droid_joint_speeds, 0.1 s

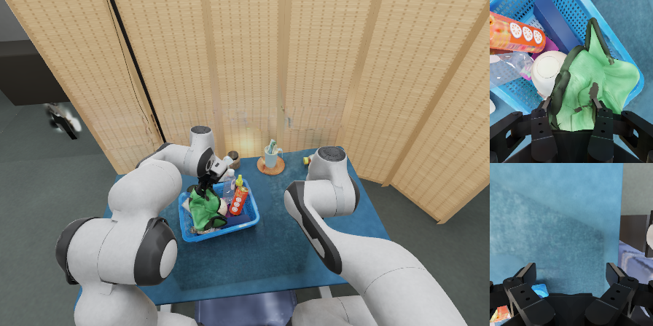R joints 0 -41 0 -153 -1 113 45, 333 -250 315, 3 -1 -100, -100 -1 -3, 85. L joints -9 5 -4 -121 4 118 59, 515 140 234, -10 8 -99, -87 48 13, 44. Camera -83 -13 1096, 66 -2 -76, -6 -100 -3

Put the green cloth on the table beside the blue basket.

[0.00, 0.00, 0.00, 0.00, 0.00, 0.00, 0.00, 0.00, 0.00, -0.01, 0.00, -0.02, 0.00, 0.01, 0.00, 0.93]
